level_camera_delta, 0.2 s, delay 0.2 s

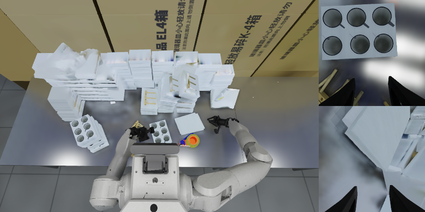R 419 1423 507, -75 57 33, -52 -82 23, 41. L -106 1321 349, 45 89 12, 23 1 -97, 45. Camera 1501, -1 91 41, 100 1 0

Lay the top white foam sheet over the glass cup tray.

R492513502503499506506 L500500500500500500501
